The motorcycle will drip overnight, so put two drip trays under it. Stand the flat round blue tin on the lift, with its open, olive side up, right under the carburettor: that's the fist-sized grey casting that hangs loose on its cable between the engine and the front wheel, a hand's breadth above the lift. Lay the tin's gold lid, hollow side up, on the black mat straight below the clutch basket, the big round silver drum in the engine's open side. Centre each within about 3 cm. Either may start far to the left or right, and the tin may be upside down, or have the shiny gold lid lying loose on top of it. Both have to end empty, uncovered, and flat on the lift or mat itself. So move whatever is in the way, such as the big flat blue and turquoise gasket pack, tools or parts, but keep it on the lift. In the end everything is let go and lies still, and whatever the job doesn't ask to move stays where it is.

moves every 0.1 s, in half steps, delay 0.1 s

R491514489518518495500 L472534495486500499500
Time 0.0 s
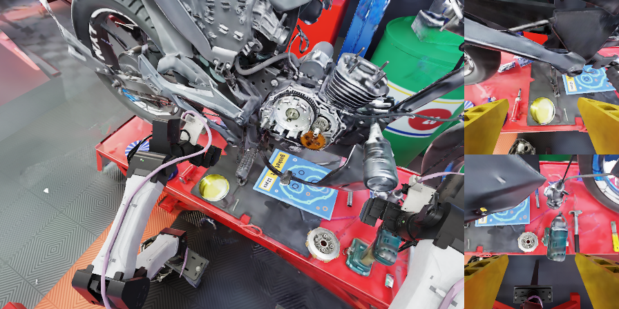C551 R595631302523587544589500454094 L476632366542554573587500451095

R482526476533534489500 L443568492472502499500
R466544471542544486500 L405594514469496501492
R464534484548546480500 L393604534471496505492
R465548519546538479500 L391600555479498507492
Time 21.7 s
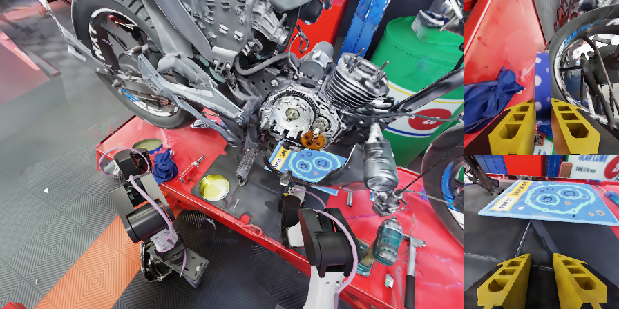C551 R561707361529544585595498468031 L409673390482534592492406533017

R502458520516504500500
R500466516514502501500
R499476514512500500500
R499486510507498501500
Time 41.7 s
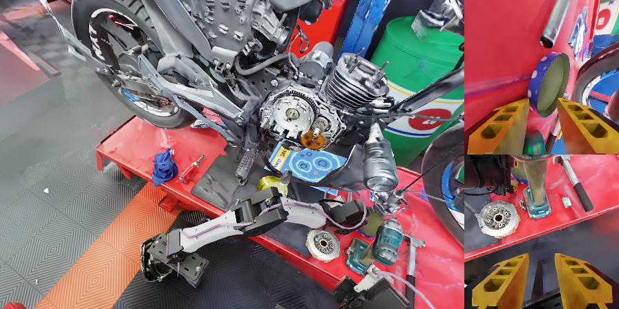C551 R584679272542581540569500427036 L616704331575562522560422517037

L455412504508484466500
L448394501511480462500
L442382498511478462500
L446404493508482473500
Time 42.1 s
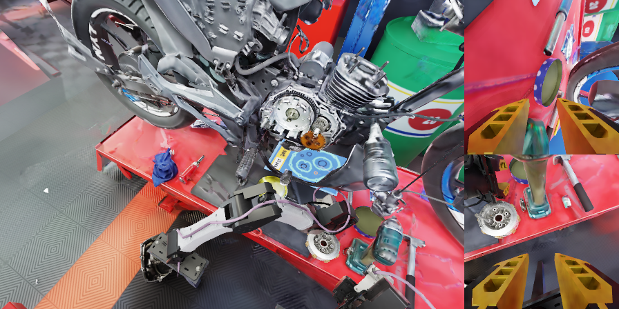C551 R584679272542581540569500427036 L607698332579553529551416517038

L457428487504488482500
L472456490501492490500
L477480496498492496500
L483490498498494501500
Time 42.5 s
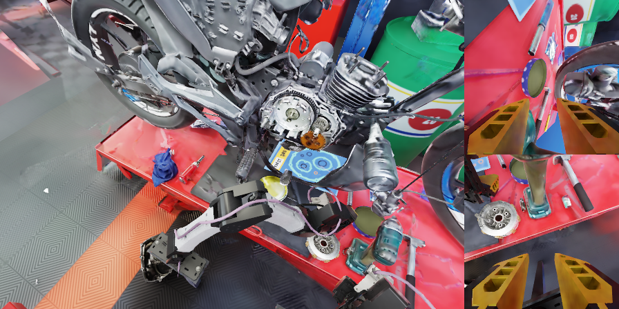C551 R584679272542581540569500427036 L603689330583544534541410516038

L483492498498494501500
L483490498
L483490498
L486490496
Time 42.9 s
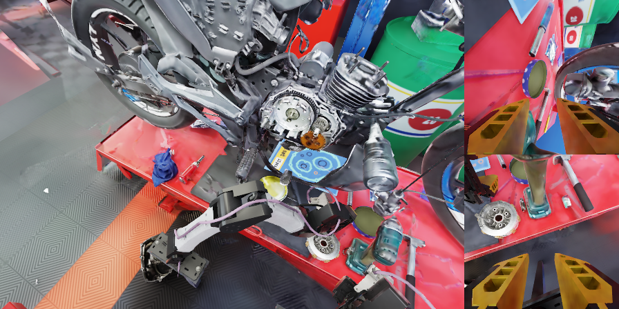C551 R584679272542581540569500427036 L602689331582545535541411517038

L492488498
L495496498
L495506498
L495512498
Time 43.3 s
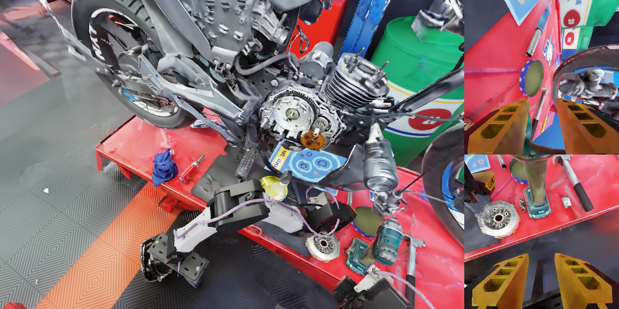C551 R584679272542581540569500427036 L602686330583543536539410518038

L497512499
L499508498
L500504500
hold
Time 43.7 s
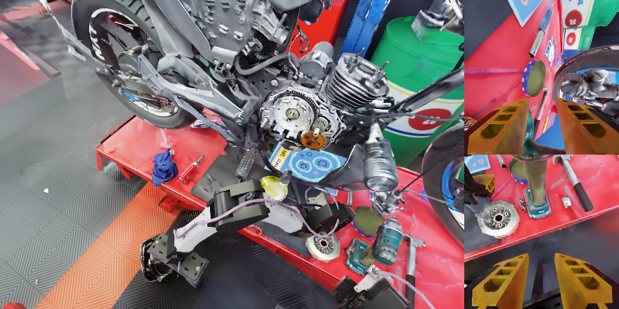C551 R584679272542581540569500427036 L601687330582545536541410518038

hold
hold
hold
hold
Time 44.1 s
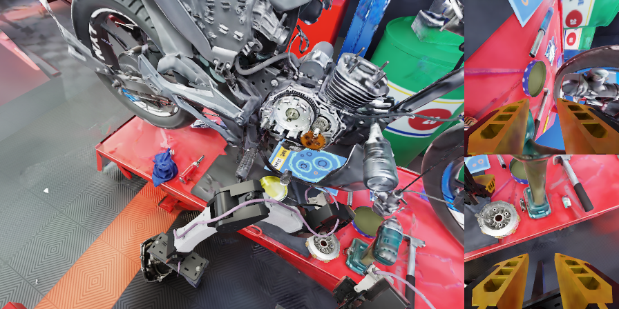C551 R584679272542581540569500427036 L601688330582545536541411518038

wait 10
L457480501494494489505
L411460501488486479505
L361444501483480473507
L350414505481476462505
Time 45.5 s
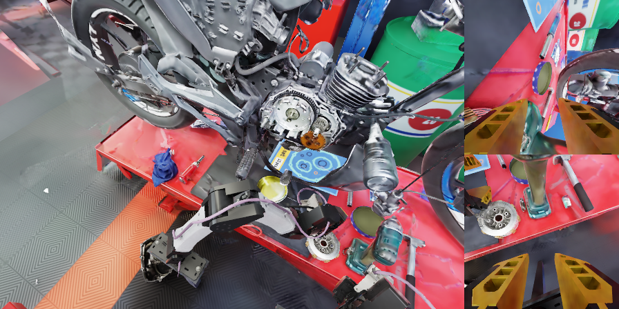C551 R584679272542581540569500427036 L591690329581547536542412522043

L347416504484480467509
L346436507488482475506
L343466509494492489508
L338488509501498502505
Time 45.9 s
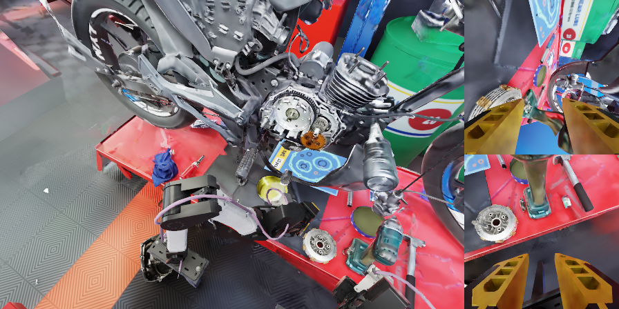C551 R584679272542581540569500427036 L568681328582541538531410530052

L347506504508510514506
L357520497515518524500
L399520499517518523500
L437518502518514520500
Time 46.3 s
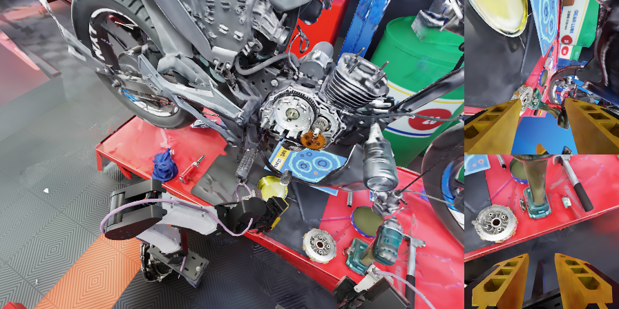C551 R584679272542581540569500427036 L540677329582541539532409527060

L473518501512510514500
L486520499507506512500
L488520500503504510500
L491514500501502506500
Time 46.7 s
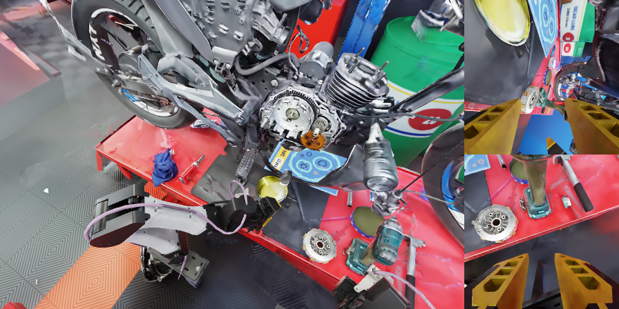C551 R584679272542581540569500427036 L535678330582543538538410520060

L492510502
L494508501
L494508501
L496506500
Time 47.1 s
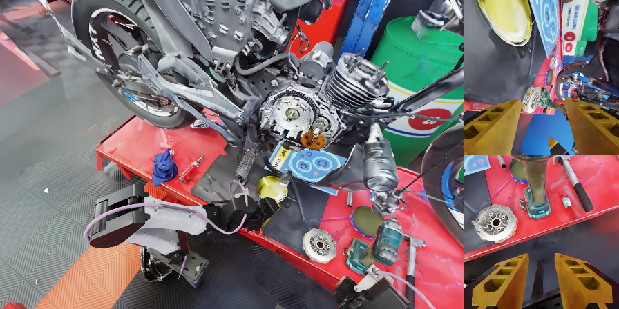C551 R584679272542581540569500427036 L535679330582544537540410520060

L496504502
hold
hold
hold
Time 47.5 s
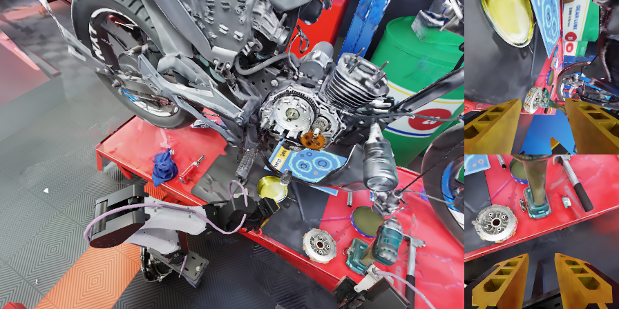C551 R584679272542581540569500427036 L534679330581545537540411520060

hold
hold
hold
hold
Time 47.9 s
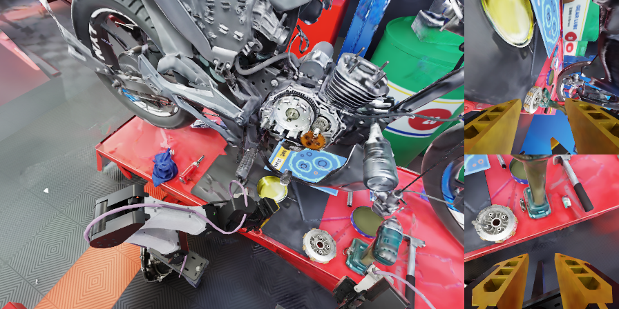C551 R584679272542581540569500427036 L534679330581545537540411520060

hold
hold
hold
hold
